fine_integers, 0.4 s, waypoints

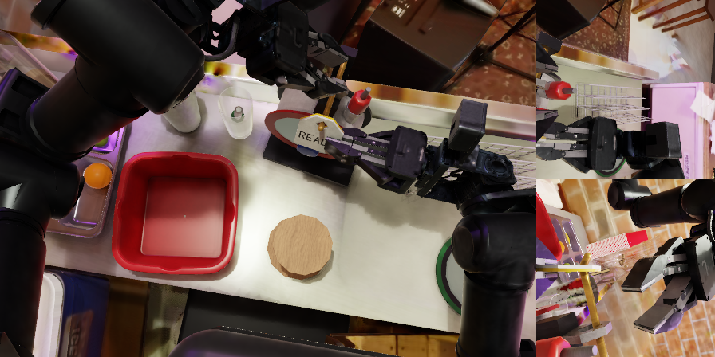R 381 -42 253, 15 99 -9, 95 -16 -26, 6. L 445 -16 336, 8 -77 -64, -100 -9 -1, 36. Camera 183 25 802, 22 4 -97, 17 -99 0
38074,-4250,25298,-14920,-9771,-10808,616,44468,-1590,33648,17864,-16362,8503,3644

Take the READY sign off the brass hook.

34258,-4959,25541,-15330,-9725,-10879,0,44463,-1597,33656,17872,-16375,8504,3596
